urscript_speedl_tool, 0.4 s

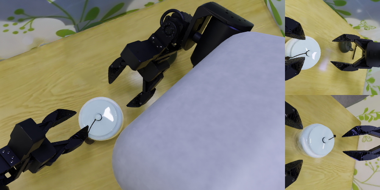R -62 742 124, -56 70 -44, -61 0 79, 72. L -158 707 49, 52 71 48, 67 0 -74, 41. Camera 879, 0 99 16, 100 0 0

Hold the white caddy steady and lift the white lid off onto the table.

speedl(in_tool([-0.001, -0.007, 0.022, -0.01, 0.00, 0.01]), a=5) # right
rq_move(56) # right
speedl(in_tool([-0.004, 0.015, 0.015, 0.00, -0.01, 0.00]), a=5) # left
rq_move(146) # left
